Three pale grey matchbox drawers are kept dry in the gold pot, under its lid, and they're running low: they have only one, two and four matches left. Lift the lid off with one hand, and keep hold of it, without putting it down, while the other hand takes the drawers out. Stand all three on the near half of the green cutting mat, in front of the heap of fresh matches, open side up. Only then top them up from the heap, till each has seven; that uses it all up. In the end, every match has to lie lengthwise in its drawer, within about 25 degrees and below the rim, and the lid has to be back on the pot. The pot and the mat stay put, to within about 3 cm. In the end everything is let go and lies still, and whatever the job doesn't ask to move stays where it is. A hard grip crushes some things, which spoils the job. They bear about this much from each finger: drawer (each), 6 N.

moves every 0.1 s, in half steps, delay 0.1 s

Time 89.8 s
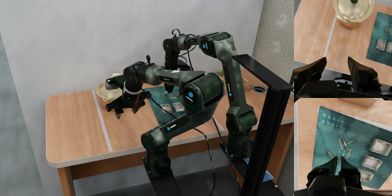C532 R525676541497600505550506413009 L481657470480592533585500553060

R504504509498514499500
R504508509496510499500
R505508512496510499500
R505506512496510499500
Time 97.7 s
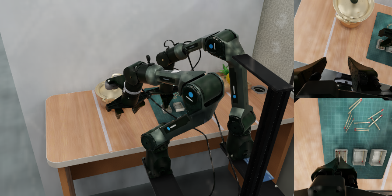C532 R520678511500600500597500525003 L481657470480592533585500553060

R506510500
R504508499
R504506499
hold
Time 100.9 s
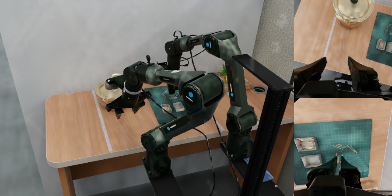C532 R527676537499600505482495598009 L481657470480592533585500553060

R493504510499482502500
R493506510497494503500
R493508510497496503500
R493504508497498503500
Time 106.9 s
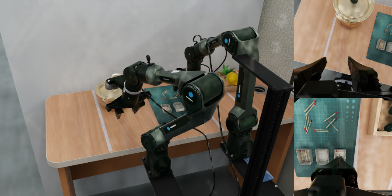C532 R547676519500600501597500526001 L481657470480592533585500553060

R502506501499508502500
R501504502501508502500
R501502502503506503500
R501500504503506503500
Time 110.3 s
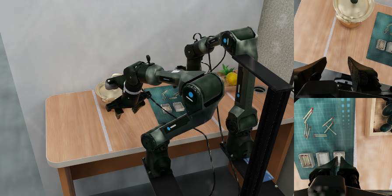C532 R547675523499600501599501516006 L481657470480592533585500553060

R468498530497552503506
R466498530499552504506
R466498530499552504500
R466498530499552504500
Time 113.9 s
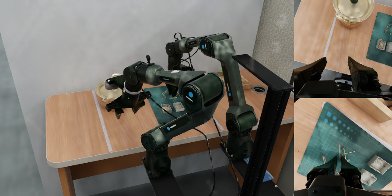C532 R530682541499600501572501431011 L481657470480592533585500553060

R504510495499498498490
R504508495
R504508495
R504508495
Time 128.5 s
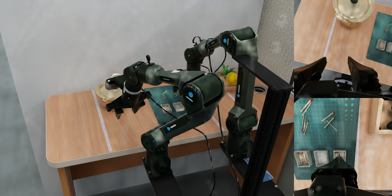C532 R547678520500600501597500523001 L481657470480592533585500553060

hold
R499498502
R499498502498498499500
R501498504
R503498503498496499500
R504502501
R505504497
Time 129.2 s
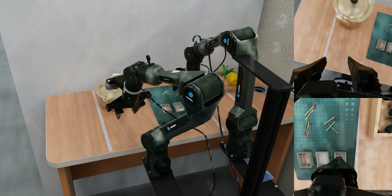C532 R547677521499600502597501524001 L481657470480592533585500553060

R503504497
R503504497
R503504497
R503504497
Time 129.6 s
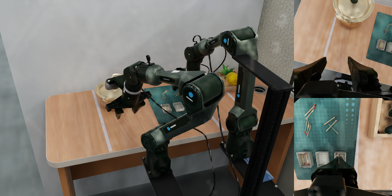C532 R547677521499600502597501525001 L481657470480592533585500553060

R503504497
R503504497
hold
hold
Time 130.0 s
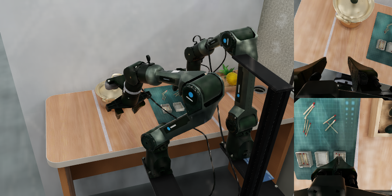C532 R547677521499600501597501525001 L481657470480592533585500553060

hold
R504510495497500497500
R507520492495500496500
R504518493495500496500
R504510495
R504506495
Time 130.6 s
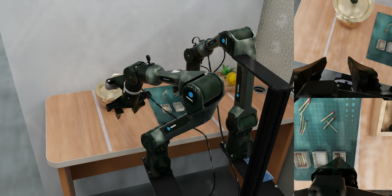C532 R547679520500600499597500525001 L481657470480592533585500553060

R501504496
R503504497500500500514
R503504497500500500508
R503502497
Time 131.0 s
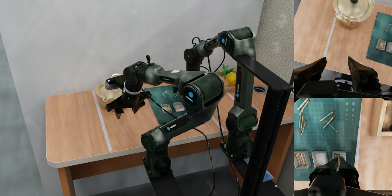C532 R547679520500600498597500525007 L481657470480592533585500553060

R501502496
hold
hold
hold
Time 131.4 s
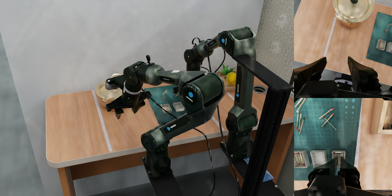C532 R548680519501600498597500525007 L481657470480592533585500553060

R500478500
R500458500
R488462511501512502500
R479474523501524502500
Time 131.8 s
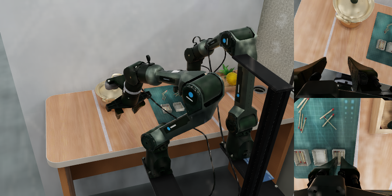C532 R548678519501600498597500524007 L481657470480592533585500553060

R471486535503538503500
R466494538503546503500
R464496539503550505506
R463496541503550505506
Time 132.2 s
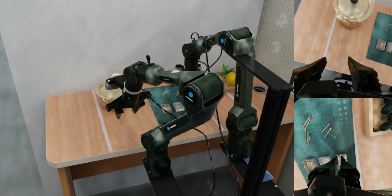C532 R545675525499600500600501505008 L481657470480592533585500553060

R463496541503550505500
R464496539503548505500
R462496539501548504500
R464496537501546502500
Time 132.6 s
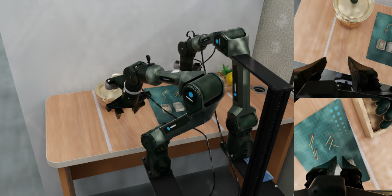C532 R540676532497600502597503477012 L481657470480592533585500553060

R472496525501534502500
R477496521501532502500
R480496519501530502500
R480496519501528502500
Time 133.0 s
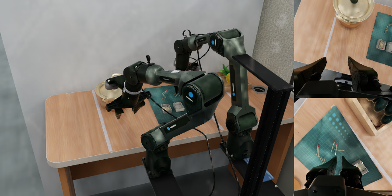C532 R536676536496600504590505458012 L481657470480592533585500553060

R483502514500520500500
R486506511499512498500
R488510507497508497500
R490512505497506497500
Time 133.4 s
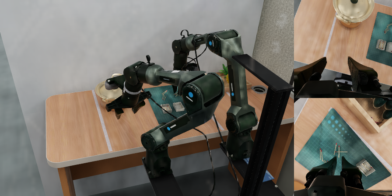C532 R534677538497600504585505448012 L481657470480592533585500553060

R492510506497506497500
R493504504
R493500504
R495496503
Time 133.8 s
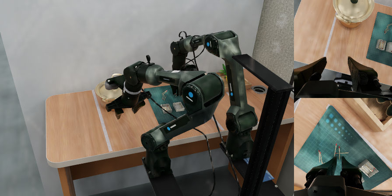C532 R534679539498600502584503445012 L481657470480592533585500553060

R495496503
R495496503
R495496503
R496496501
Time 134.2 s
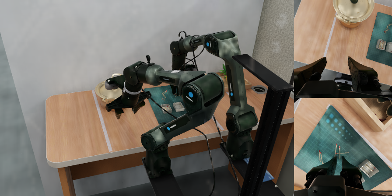C532 R533679539498600502583503445012 L481657470480592533585500553060

hold
hold
hold
hold
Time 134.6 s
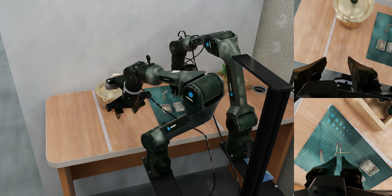C532 R533678539498600502583503445012 L481657470480592533585500553060

R503514497499494498500
R502530492495490496500
R502526492495490496500
R502518494496492499500
R501508498
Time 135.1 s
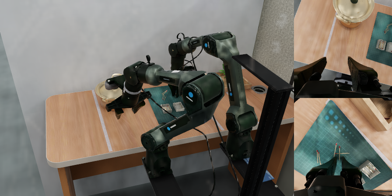C532 R533681538500600500585500447012 L481657470480592533585500553060

R501504498
R501504498500498500488
R501504498500498500488
R501504498
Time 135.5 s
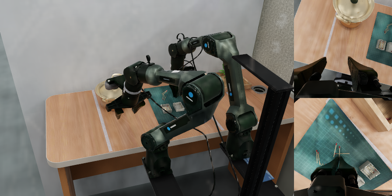C532 R533682538500600500585500448001 L481657470480592533585500553060

R501504498
R501504498
R501504496
R500486500503500503500
R496470505507500504500
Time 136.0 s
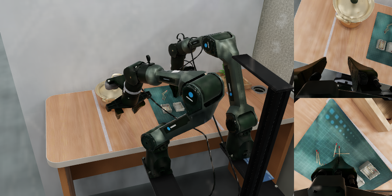C532 R533682538500600500586500449001 L481657470480592533585500553060

R501460502511496505500
R504450501512494508500
R514462487511478505500
R519476476508466502500
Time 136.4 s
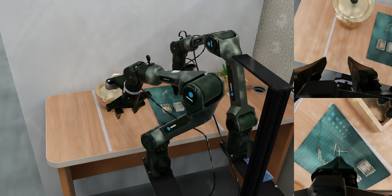C532 R534677537498600503588503452001 L481657470480592533585500553060

R527486466506456500500
R532488461506452500500
R535488460506452500500
R534488462507452498500
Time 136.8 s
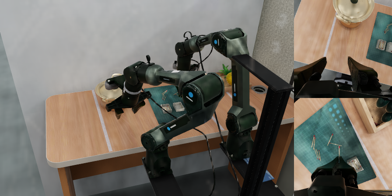C532 R538676529497600503597503475001 L481657470480592533585500553060

R536488463507452498500
R533490464507454498500
R523490479506468500500
R519490485506470500500
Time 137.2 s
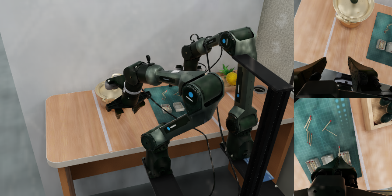C532 R544676521498600503600502502001 L481657470480592533585500553060

R518490487506472502500
R518490487506472502500
R512490495506482502500
R506496500502490501500
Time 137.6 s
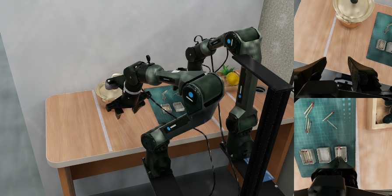C532 R547675517498600503598502518001 L481657470480592533585500553060

R506500502
R506504500500498500500
R507508498499498498500
R507508498499498498500
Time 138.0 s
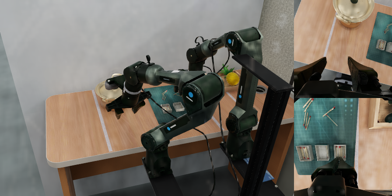C532 R548676515498600502598501522001 L481657470480592533585500553060

R507508498499496498500
R504506501
R501502504
R500500506
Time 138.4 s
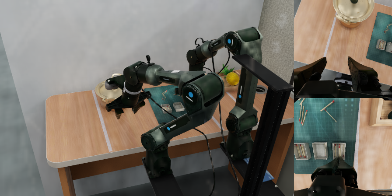C532 R549677514500600500597500524001 L481657470480592533585500553060

R500498508
R500498508
R500498508
R500498508
R500498506
R500498506
R499498504
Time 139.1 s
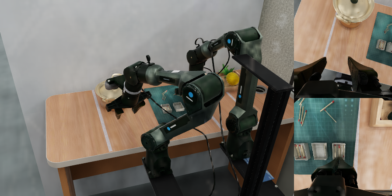C532 R549678515500600500597500524001 L481657470480592533585500553060

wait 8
R499500502
R501500504
hold
hold
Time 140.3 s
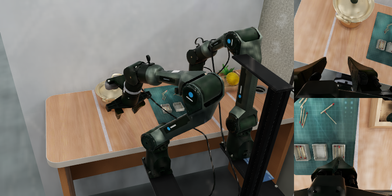C532 R549677515500600501597500524001 L481657470480592533585500553060

R500502500498500499514
R501502498498500499507
hold
hold
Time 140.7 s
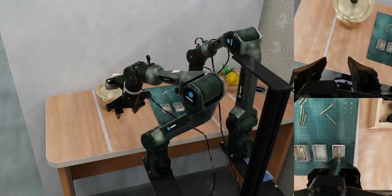C532 R549678516500600501597500524007 L481657470480592533585500553060

hold
hold
hold
R501488498
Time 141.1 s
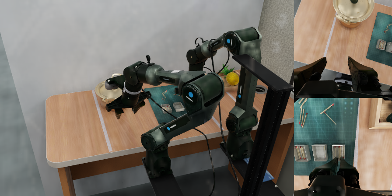C532 R549678516500600501597500524005 L481657470480592533585500553060

R501476498
R494478513500488500500
R489486524502476501500
R481492538504464501500
R476498545502458499500
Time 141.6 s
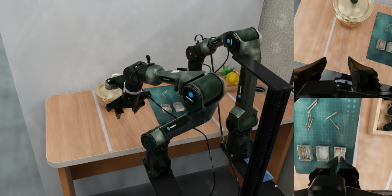C532 R548675519499600502595500532005 L481657470480592533585500553060

R473498549502456499506
R475498549502454499506
R475500549502452499500
R477500550503452497500
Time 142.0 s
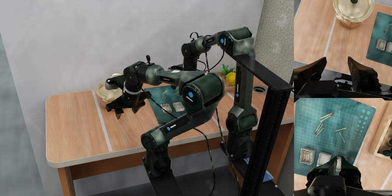C532 R543675527498600503584500554010 L481657470480592533585500553060

R475498549502454499500
R477498543502458499500
R485498531502468499500
R486498525501472498500
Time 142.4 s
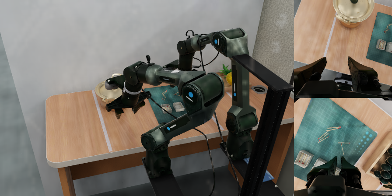C532 R539675536497600505568498573010 L481657470480592533585500553060

R488498521501472498500
R488498519501474498500
R492498512500482500500
R496504507498490499500
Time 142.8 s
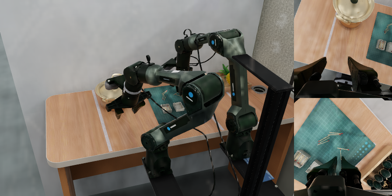C532 R537675540497600505556497583010 L481657470480592533585500553060

R496510505496494499500
R497514503496496499500
R497514503494496498500
R497512503
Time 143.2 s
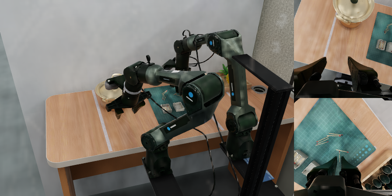C532 R536677541498600504552498585010 L481657470480592533585500553060

R498506501
hold
hold
R497496497
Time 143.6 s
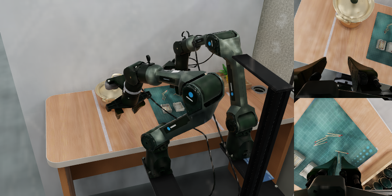C532 R536679541499600503551498586010 L481657470480592533585500553060

R499496498
R499498498
hold
hold
hold
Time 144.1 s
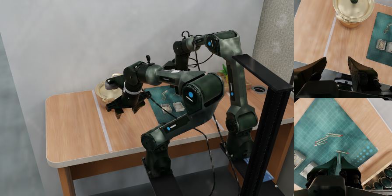C532 R536679541499600502551499586010 L481657470480592533585500553060

hold
R501516496495498496500
R505536491491498495500
R505532491491498495500
R502522492495498496500
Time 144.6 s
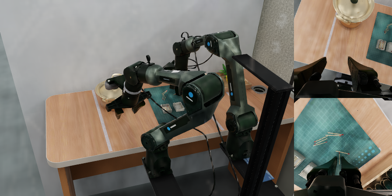C532 R536681541500600500551500586010 L481657470480592533585500553060

R501510496
R501510496
R501510496499500498490
R501510496499500498490
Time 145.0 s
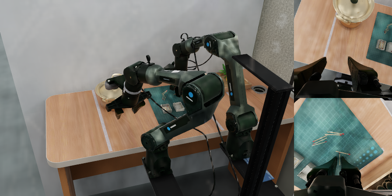C532 R536682540500600499551501586006 L481657470480592533585500553060

R501510496
R501508496
R501508496
R500488500502500501500
R498468506507500504500
R499456502511502505500
R499446498514504508500
R501454490512518508500
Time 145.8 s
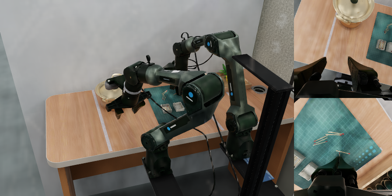C532 R537680540499600500551500586001 L481657470480592533585500553060

R505468483508532507500
R509478476507540506500
R512482472505544506500
R513482470507544506500
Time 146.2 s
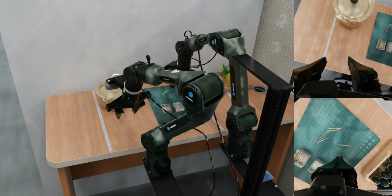C532 R539677536499600502565500576001 L481657470480592533585500553060

R513482468507544506500
R513482468507546506500
R513482468507546506500
R513482468507546506500
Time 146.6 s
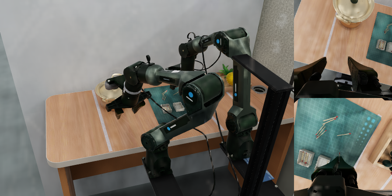C532 R542677529499600501582500557001 L481657470480592533585500553060

R513482468507544506500
R508484481507530506500
R504484487507530506500
R504486487507530506500
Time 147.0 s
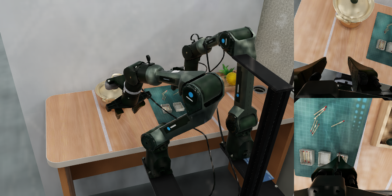C532 R545676523499600501593501538001 L481657470480592533585500553060

R503486490505526506500
R500492494503516503500
R499496498503510503500
R500498494501506502500
